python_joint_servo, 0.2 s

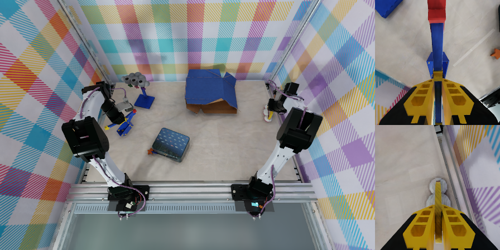R joints -24 120 89 -30 -5 -9, 471 -507 63, 49 -13 -86, -26 -97 0, 9. L joints 14 109 94 -73 5 63, 355 378 117, 4 -8 -100, -76 -65 2, 11. Camera -109 0 850, 51 1 -86, 0 -100 -2
right.servo_j([-0.416, 2.088, 1.561, -0.515, -0.089, -0.152])
right.gripper.move(0.009)
left.servo_j([0.250, 1.901, 1.633, -1.282, 0.085, 1.100])
left.gripper.move(0.011)

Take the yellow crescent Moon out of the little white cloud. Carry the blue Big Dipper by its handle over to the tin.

right.servo_j([-0.411, 2.033, 1.682, -0.700, -0.086, -0.140])
right.gripper.move(0.000)
left.servo_j([0.306, 1.742, 1.507, -1.243, 0.310, 0.946])
left.gripper.move(0.000)
